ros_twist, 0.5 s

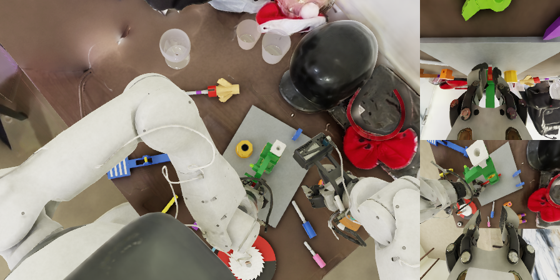R 417 -94 235, -6 43 -90, 97 -20 -16, 42. L 354 -6 33, 48 9 -87, -21 98 -1, 9. Camera 203 -3 1264, 13 12 -98, 69 -72 0

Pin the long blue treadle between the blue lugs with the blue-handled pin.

right_twist: {linear: {x: -0.013, y: -0.028, z: -0.051}, angular: {x: -0.09, y: -0.02, z: -0.03}}
right_gripper: {position: 0.033}
left_twist: {linear: {x: -0.017, y: -0.002, z: 0.035}, angular: {x: 0.00, y: -0.01, z: 0.00}}
left_gripper: {position: 0.017}
